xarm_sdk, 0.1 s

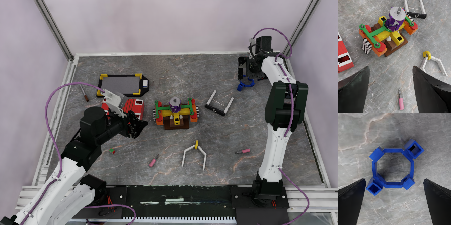R 533 -340 66, 52 -1 -86, -2 -100 0, 83. L 235 142 211, 72 -62 -32, -55 -78 28, 60. Camera -172 6 956, 50 3 -86, 1 -100 -3
right.set_servo_cartesian([533.3, -340.3, 65.7, 180.0, -31.1, -1.3])
right.set_gripper_position(841)
left.set_servo_cartesian([234.9, 142.4, 211.3, 139.0, -64.8, 3.0])
left.set_gripper_position(603)

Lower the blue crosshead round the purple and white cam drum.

right.set_servo_cartesian([541.6, -339.0, 52.0, 179.4, -30.8, -0.6])
right.set_gripper_position(843)
left.set_gripper_position(602)
